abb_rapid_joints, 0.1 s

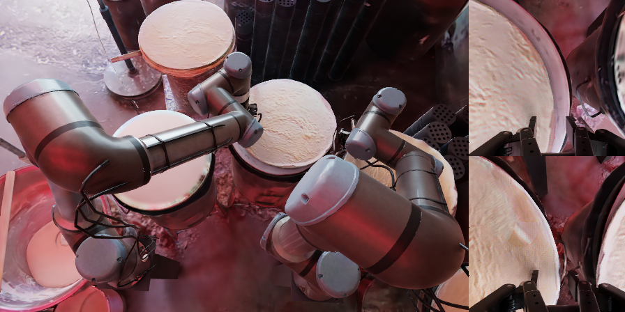R joints 57 -90 129 -129 -93 -4, 405 -427 838, -2 -4 -100, 48 87 -5, 44. L joints 44 -69 102 -123 -90 -56, 500 -21 840, 0 0 -100, -18 98 0, 44. Camera -31 -34 1775, 39 1 -92, 6 -100 1
T_ROB_R: MoveAbsJ [56.8,-89.8,129.0,-129.5,-92.9,-4.1], vmax, fine, tool0;
T_ROB_R: g_MoveTo 43.9;
T_ROB_L: MoveAbsJ [43.8,-68.9,102.1,-123.5,-90.0,-56.2], vmax, fine, tool0;
T_ROB_L: g_MoveTo 43.7;

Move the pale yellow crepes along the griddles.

T_ROB_R: MoveAbsJ [57.1,-89.4,129.1,-130.0,-93.1,-3.7], vmax, fine, tool0;
T_ROB_L: MoveAbsJ [43.8,-68.8,102.5,-123.8,-90.0,-56.3], vmax, fine, tool0;
T_ROB_L: g_MoveTo 44.3;
